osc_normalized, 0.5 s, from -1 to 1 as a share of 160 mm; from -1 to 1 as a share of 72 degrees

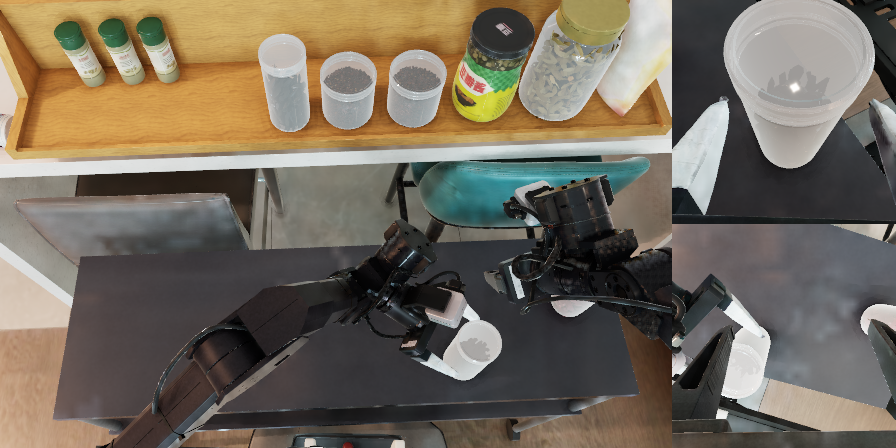R 295 -221 79, 43 17 -89, 36 -93 0, 89. L 223 -167 -56, -40 -82 -42, -89 45 -1, 83. Camera 6 15 776, 45 1 -89, 2 -100 -1

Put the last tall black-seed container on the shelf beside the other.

[0.000, 0.000, 0.000, 0.000, 0.000, 0.000, -0.74, -0.029, -0.067, -0.032, -0.005, 0.001, -0.007, 0.43]
